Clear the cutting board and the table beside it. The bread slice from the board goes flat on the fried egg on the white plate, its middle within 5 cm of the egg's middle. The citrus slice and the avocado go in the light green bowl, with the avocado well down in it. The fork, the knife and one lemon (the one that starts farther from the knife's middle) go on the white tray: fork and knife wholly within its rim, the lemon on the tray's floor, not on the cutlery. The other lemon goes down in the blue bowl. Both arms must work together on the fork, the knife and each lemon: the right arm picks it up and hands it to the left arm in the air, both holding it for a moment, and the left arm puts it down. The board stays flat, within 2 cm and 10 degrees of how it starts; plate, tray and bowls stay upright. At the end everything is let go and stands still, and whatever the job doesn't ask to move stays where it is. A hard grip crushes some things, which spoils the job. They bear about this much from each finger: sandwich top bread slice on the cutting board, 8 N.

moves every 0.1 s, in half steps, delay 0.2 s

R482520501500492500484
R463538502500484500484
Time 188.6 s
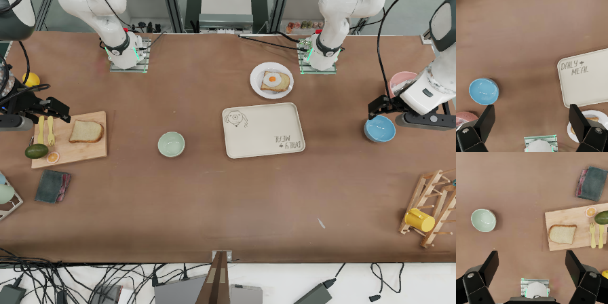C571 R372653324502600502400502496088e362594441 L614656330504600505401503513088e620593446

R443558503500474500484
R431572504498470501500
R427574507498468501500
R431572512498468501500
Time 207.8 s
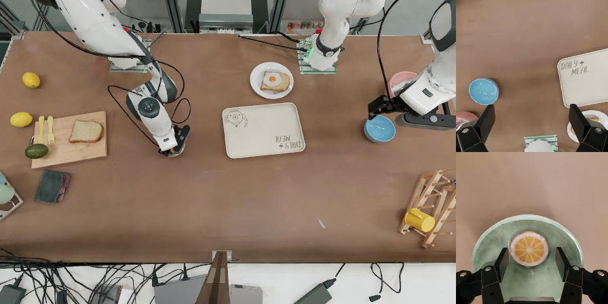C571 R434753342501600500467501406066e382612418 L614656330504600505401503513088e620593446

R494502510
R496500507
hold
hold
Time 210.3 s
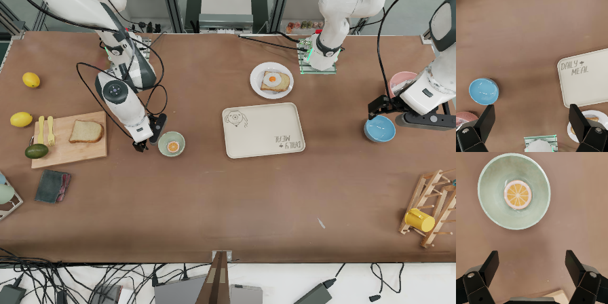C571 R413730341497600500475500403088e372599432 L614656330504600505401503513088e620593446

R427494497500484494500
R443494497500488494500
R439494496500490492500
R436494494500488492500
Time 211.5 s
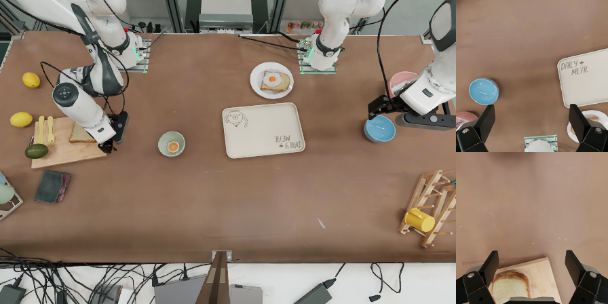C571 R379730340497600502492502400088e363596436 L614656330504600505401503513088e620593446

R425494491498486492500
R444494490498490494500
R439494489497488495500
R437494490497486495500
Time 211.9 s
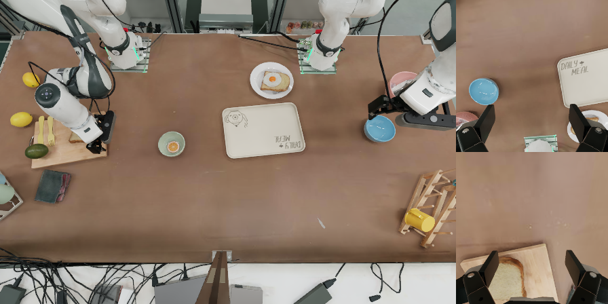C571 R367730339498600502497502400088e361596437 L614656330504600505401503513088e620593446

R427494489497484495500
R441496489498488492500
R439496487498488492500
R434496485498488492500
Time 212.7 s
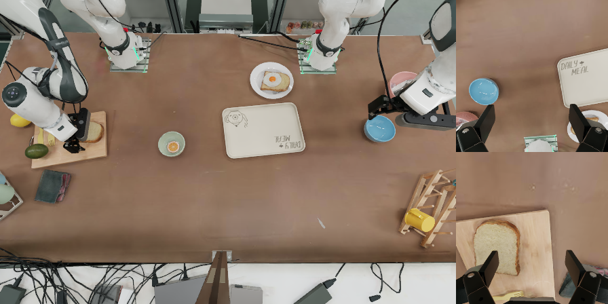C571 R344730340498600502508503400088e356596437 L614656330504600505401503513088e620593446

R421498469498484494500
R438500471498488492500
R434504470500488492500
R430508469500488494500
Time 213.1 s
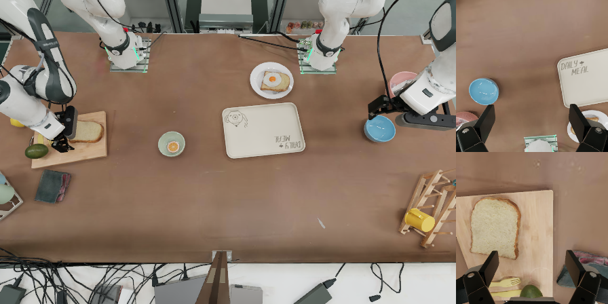C571 R333729340497600501514502401088e354596437 L614656330504600505401503513088e620593446

R419508468500486494500
R438508469502488493500
R434510470502488493500
R429508467502486493500
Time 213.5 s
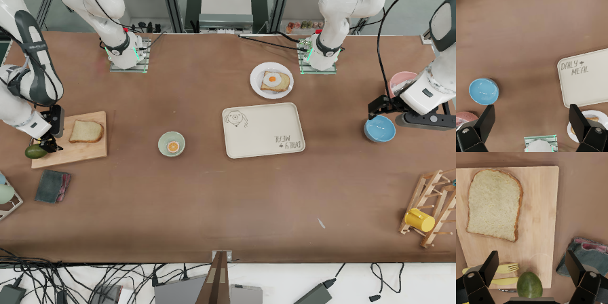C571 R321728339497600500519501402088e351597436 L614656330504600505401503513088e620593446

R418508466500484494500
R434508470500488494500
R430510469500488494500
R426510470500486492500
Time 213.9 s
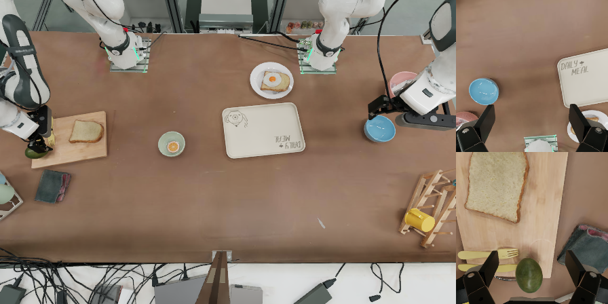C571 R310728338497600501525502403088e347599433 L614656330504600505401503513088e620593446

R417510468500484492500
R432510469500486494500
R432516469500486494500
R440520468500486494500
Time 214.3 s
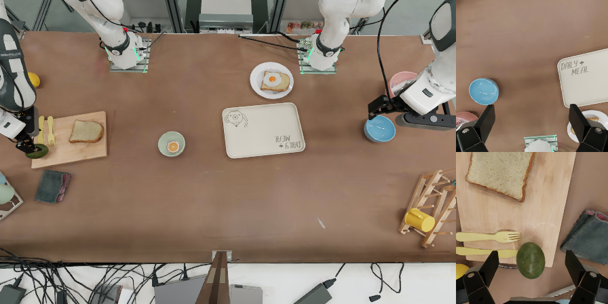C571 R299728338497600501531502405088e344601431 L614656330504600505401503513088e620593446

R444522467500486494500
R446522469500488494500
R461518471500490494500
R474524472500494492500
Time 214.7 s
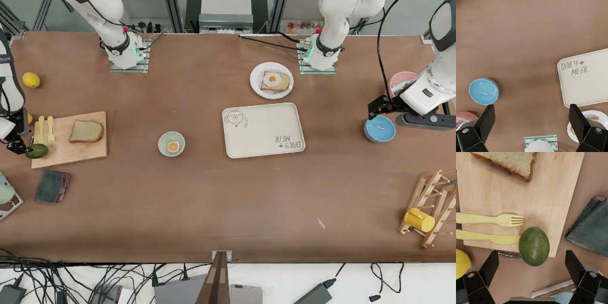C571 R290729337497600501536502407088e340603428 L614656330504600505401503513088e620593446

R483526474500494492500
R487528474500496494500
R488530476500496494500
R488528476498496494500
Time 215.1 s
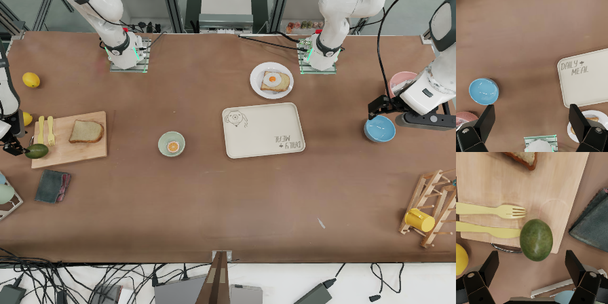C571 R285731336497600502538502407088e338605426 L614656330504600505401503513088e620593446

R486528477498496494500
R483528476497496495500
R485524475497498495500
R488520472497498495500
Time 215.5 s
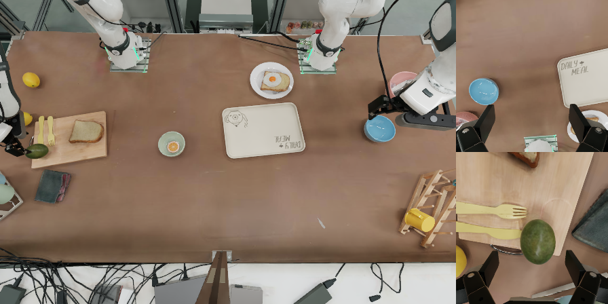C571 R284734336498600503538503408088e337607425 L614656330504600505401503513088e620593446

R490516472497498495500
R492512471495496497500
R493512473495496497500
R495512474497496497500
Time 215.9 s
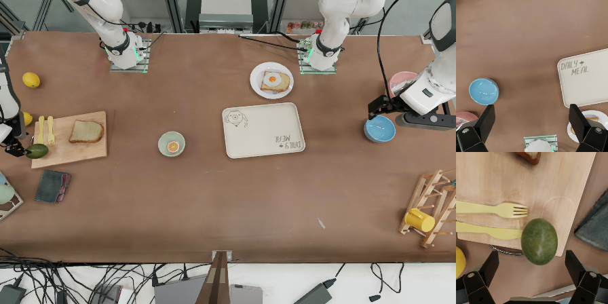C571 R284735336498600503538503407088e336608424 L614656330504600505401503513088e620593446

R494512479
R495510483
R497506490
R501500496
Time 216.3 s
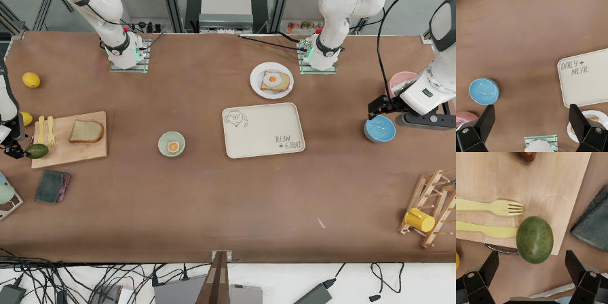C571 R283736334500600501539501408088e335609423 L614656330504600505401503513088e620593446

R504496501
R505494505
R504494507
R502494508
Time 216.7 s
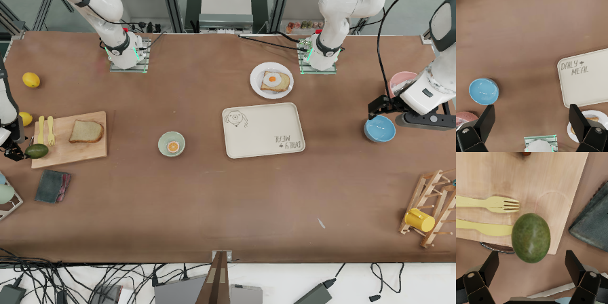C571 R282738332499600501539501408088e335610421 L614656330504600505401503513088e620593446

R502494508
R504494507
R503494505
R503494503
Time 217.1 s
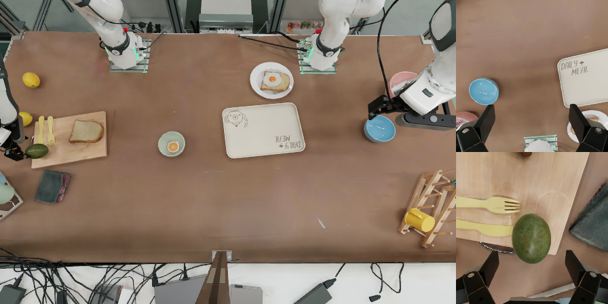C571 R282738333500600502539502408088e335610421 L614656330504600505401503513088e620593446

R503496503
R503498503
R503500503
R503502503
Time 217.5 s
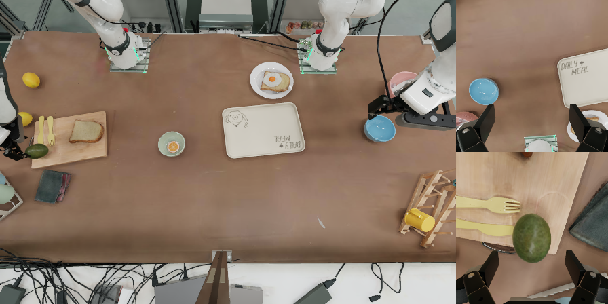C571 R282737333500600502539502408088e335610421 L614656330504600505401503513088e620593446

R503502503
R503502503
R503502503
hold
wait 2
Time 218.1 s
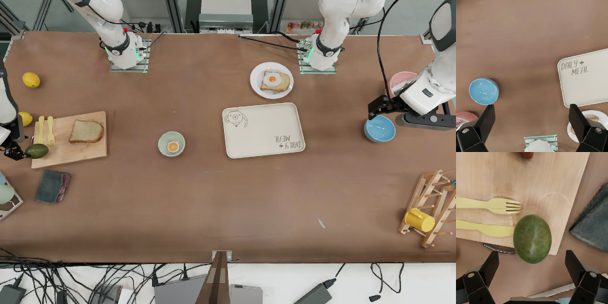C571 R283737333500600502539502408088e335610421 L614656330504600505401503513088e620593446

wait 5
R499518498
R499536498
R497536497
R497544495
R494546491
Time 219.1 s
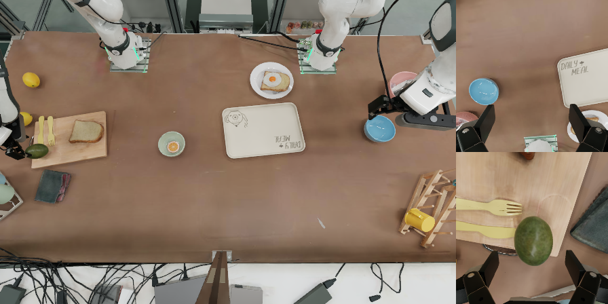C571 R283738334500600502539502408088e335610421 L614656330504600505401503513088e620593446

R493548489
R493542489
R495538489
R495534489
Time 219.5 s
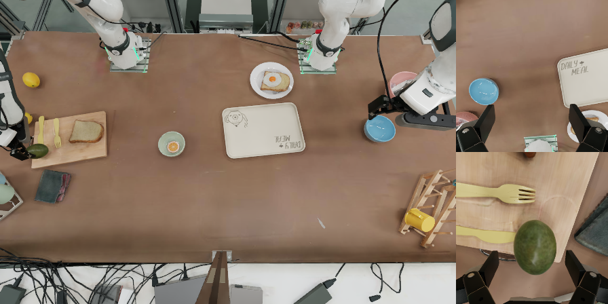C571 R283743334500600502539502408088e334611420 L614656330504600505401503513088e620593446

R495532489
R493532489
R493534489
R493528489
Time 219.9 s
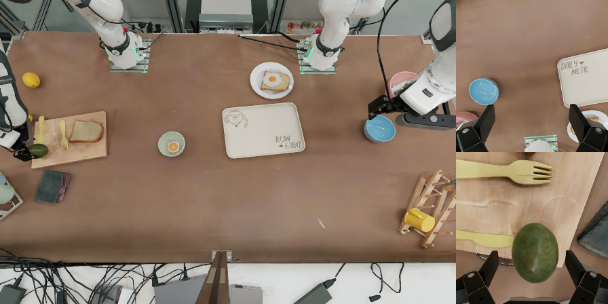C571 R283746334499600502540502408088e334612419 L614656330504600505401503513088e620593446

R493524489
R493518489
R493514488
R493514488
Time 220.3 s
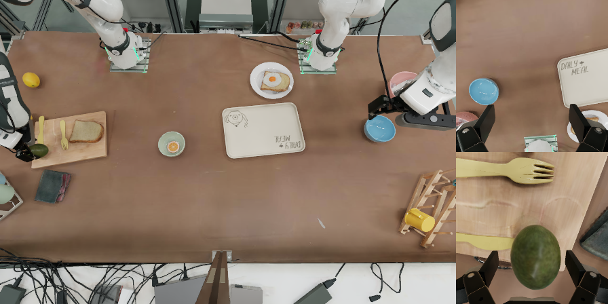C571 R283748335499600502539502408088e333613418 L614656330504600505401503513088e620593446

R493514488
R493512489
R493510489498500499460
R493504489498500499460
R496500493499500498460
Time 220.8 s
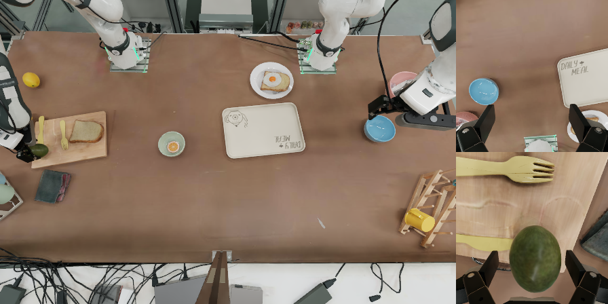C571 R283749334499600502539502408087e333614417 L614656330504600505401503513088e620593446

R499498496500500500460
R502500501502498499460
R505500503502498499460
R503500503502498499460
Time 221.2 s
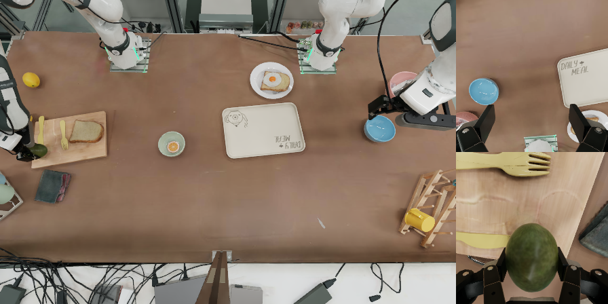C571 R282750333500600500539501408062e332615417 L614656330504600505401503513088e620593446

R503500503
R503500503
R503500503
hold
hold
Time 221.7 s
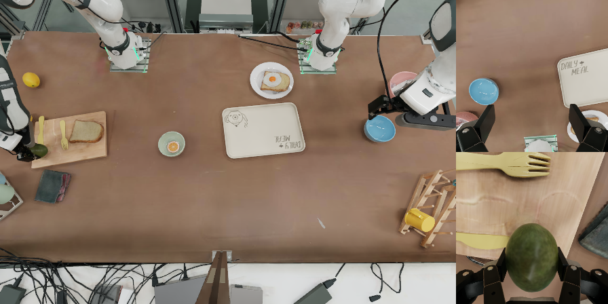C571 R282750333500600501539501408062e332615417 L614656330504600505401503513088e620593446

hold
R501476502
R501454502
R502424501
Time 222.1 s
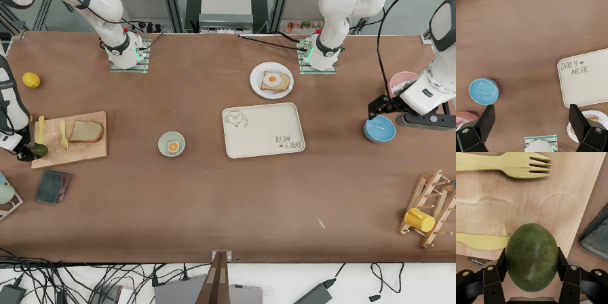C571 R283750333500600501539501408062e332615417 L614656330504600505401503513088e620593446

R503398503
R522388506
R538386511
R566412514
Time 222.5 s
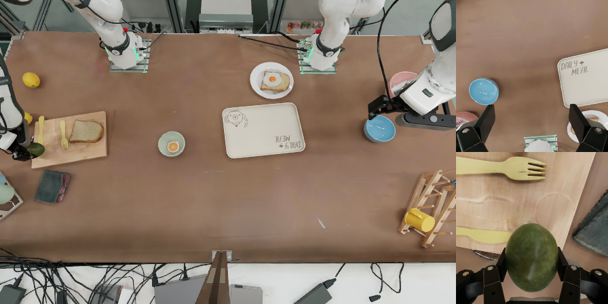C571 R283742332501600502540501408062e333613419 L614656330504600505401503513088e620593446

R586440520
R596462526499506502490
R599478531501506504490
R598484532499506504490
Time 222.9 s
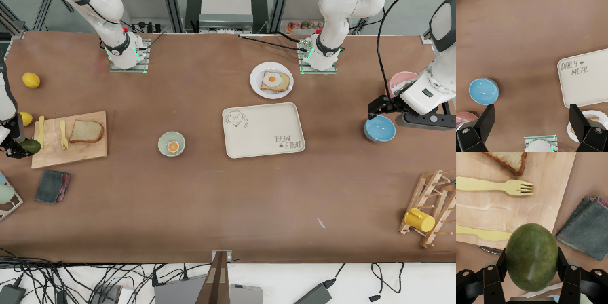C571 R291730330502600501541500409062e338607424 L614656330504600505401503513088e620593446

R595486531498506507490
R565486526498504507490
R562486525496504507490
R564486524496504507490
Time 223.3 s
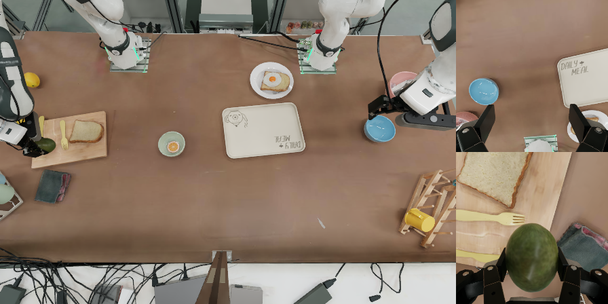C571 R307730332503600503541501409062e343603427 L614656330504600505401503513088e620593446

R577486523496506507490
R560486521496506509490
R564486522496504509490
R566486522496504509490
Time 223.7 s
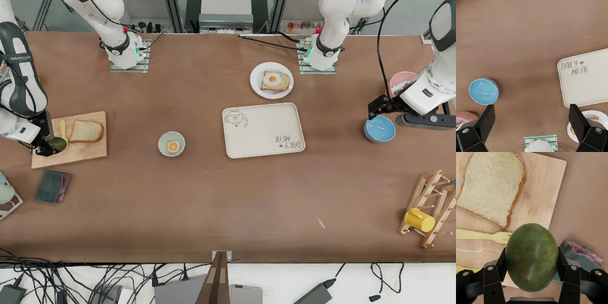C571 R319730333504600503541501409062e347601429 L614656330504600505401503513088e620593446

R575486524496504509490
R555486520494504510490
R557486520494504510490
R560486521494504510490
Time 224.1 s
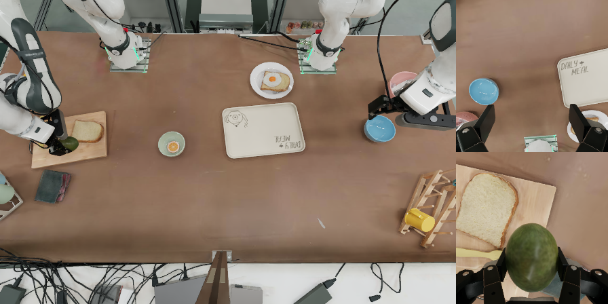C571 R331730334504600503540501409062e350600431 L614656330504600505401503513088e620593446

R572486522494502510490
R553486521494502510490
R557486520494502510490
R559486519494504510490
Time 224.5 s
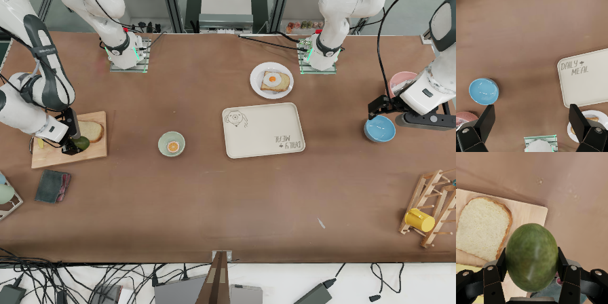C571 R343730335504600503540501409062e353598433 L614656330504600505401503513088e620593446

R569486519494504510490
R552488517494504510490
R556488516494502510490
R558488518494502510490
